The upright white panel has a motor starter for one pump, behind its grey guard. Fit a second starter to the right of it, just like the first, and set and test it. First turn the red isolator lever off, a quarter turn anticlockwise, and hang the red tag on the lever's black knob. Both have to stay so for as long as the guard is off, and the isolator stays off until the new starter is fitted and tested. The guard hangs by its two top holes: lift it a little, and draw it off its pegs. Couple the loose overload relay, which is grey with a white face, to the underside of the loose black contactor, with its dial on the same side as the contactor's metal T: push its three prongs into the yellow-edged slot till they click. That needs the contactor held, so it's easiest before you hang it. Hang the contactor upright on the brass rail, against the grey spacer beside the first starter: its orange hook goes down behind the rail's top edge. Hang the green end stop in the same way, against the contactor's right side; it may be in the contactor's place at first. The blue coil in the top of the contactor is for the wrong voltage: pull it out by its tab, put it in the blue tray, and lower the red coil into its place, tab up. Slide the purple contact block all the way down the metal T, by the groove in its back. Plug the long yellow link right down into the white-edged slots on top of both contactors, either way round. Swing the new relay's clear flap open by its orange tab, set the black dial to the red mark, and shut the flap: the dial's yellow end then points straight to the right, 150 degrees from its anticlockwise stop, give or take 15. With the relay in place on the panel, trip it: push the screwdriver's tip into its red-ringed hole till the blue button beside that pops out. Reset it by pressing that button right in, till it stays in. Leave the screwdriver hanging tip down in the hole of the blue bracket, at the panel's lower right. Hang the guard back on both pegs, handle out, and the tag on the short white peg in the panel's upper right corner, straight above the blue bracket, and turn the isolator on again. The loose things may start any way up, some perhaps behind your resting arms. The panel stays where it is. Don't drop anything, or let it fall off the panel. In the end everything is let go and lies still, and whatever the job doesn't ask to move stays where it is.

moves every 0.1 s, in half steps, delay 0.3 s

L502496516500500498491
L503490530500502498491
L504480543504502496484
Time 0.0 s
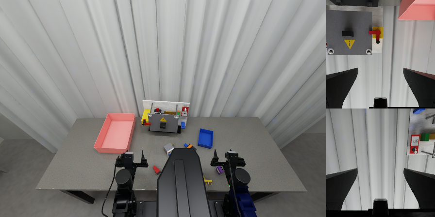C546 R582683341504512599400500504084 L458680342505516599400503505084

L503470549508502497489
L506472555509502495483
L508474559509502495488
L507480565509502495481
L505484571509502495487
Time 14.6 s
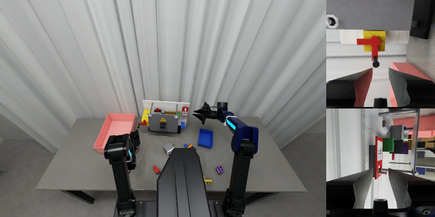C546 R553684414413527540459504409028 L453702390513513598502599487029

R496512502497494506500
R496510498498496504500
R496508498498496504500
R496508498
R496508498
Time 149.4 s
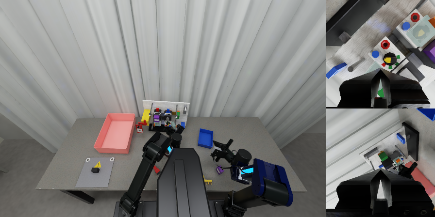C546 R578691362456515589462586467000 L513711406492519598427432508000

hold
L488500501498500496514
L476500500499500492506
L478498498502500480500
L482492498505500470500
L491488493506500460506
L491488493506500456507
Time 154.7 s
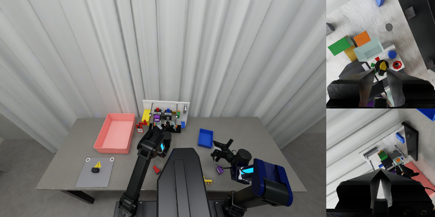C546 R578691362456515589462586467000 L506709412512512598452587495014

L506508499
L506508499
L506508501498502502505
L504506500
L502504500
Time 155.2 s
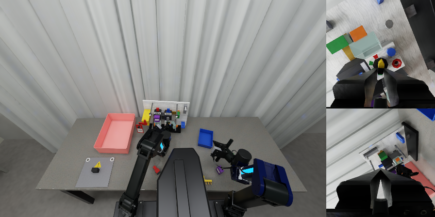C546 R578691362456515589462586467000 L506709412512512599452588495012

L502506498
L504506498
L502504500
L502504500
L502504498
L502504498
L502504500
L502506500
L502504498
L502504498
L502504500498502496500
L502504500497500490500
L504504498496500476500
L504504498495498465500
L504504498494498459500
L504502498494498457500
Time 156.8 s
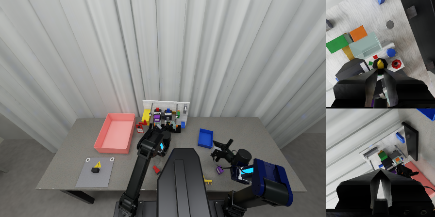C546 R578691362456515589462586467000 L506709412512512599460592493011

L502502500494496457500
L502500500494496457500
L502500498496498463500
L502500498497498470500
L502498498498498478500
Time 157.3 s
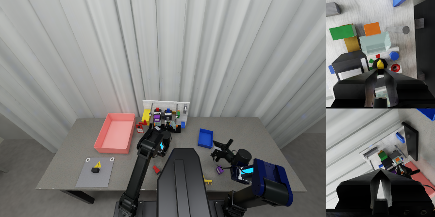C546 R578691362456515589462586467000 L506710412512512599488599489011

L502498498500498484500
L502498500499500490500
hold
L502498498
L502498498
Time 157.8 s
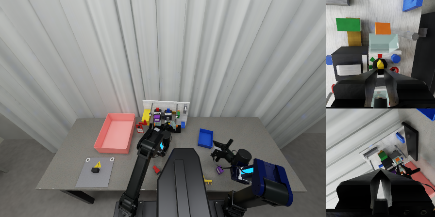C546 R578691362456515589462586467000 L506710412512513598503599487011

L502498498500500498514
L502498498500500498505
L498496500
L492494501
L494492501
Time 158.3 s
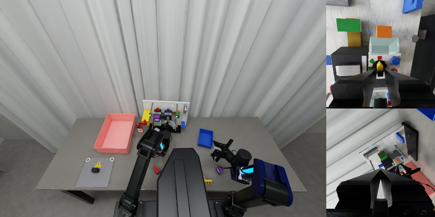C546 R578691362456515589462586467000 L508711412515514598504599486018

L494494501
L494496501
L498496502
hold
hold
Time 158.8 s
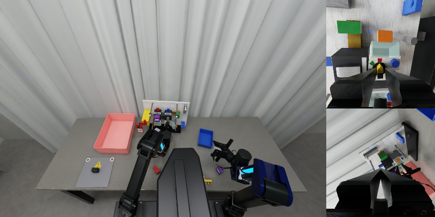C546 R578691362456515589462586467000 L508710412513513598504599487017

hold
L500500500502500500483
L500500500500500500483
L500500500500500502490
L500500500500500502490
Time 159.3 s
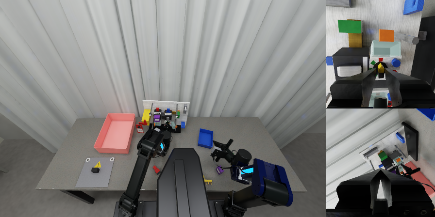C546 R578691362456515589462586467000 L507710412513512598505599487011

L500500500500500502490
hold
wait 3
L500500500500500500514
L500500500500500500507
hold
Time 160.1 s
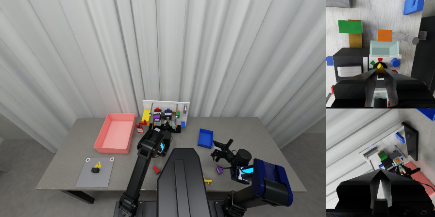C546 R578691362456515589462586467000 L507710412513512598504599487011

hold
hold
hold
hold
hold
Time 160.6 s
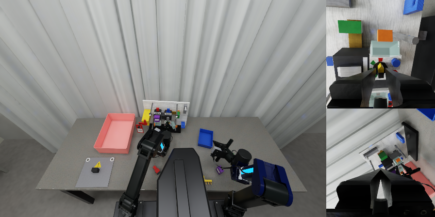C546 R578691362456515589462586467000 L507710412513512598504599487018

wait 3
R485504511496500504500 L499500492
R468510523491500507500 L498500484
R454518536487502513500 L498498482
R448520541484504516500 L498496484
R447518543484504516500 L499496486
R447516545486504515500 L495492473
R445518547484504514500 L488488461500500500500
R443520546484506514500 L485486454500500502500
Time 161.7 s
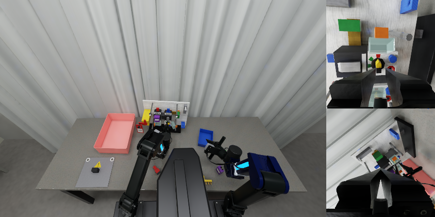C546 R567696369454520586455579457000 L506711408513513598503599486018

R463514530489506511500 L491488469
R463516528487504511500 L476474477498498504500
R454518538487504511500 L462460476495498508500
R441522542485504513500 L452452475493498511500
R461518528487504509500 L466474482493498509500
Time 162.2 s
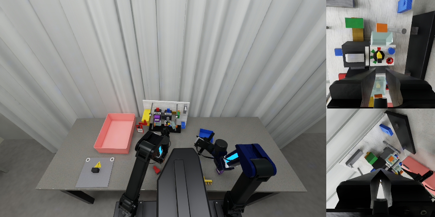C546 R554701379453526585447568450000 L502706399512515598501599485018

R463516530489504509500 L466476482491500509500
R454520538487504509500 L456470477489500511500
R441524542485504511500 L444456476489498513500
R461518528489504507500 L464474482491500511500
R465518527489504507500 L464482480489502511500
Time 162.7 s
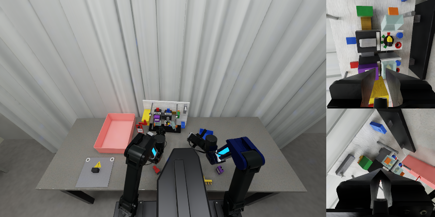C546 R543705386453530583442560445000 L493698394510520597495598480018

R459518532489504507500 L452478475487502511500
R448518537487504507500 L441462472487498511500
R465516525489504505500 L460478480489500507500
R483512526494504503500 L460486478487500509500
R491508533 L451482473485502509500
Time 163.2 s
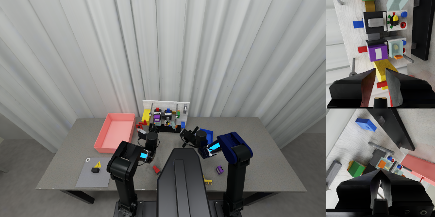C546 R532709394452535581438552441000 L481688389506527596488596474018

R488504539498502502500 L439468470487500509500
R493504525 L462484478489500507500
R499504526 L460490476487502507500
R505504533 L449484473485502507500
R504502539 L435474469487500507500
